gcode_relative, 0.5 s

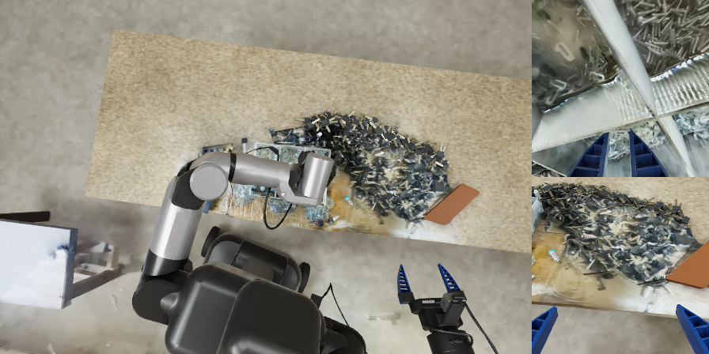R 240 -412 172, 76 31 -57, 37 -93 -2, 102. L 451 -55 33, 34 -6 -94, 18 98 0, 17. Camera 271 57 1034, 7 3 -100, 35 -94 0

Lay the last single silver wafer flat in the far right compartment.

T2 G91 G1 X-68.0 Y31.5 Z59.5 A0.1 B0.0 C-3.3 S11.7
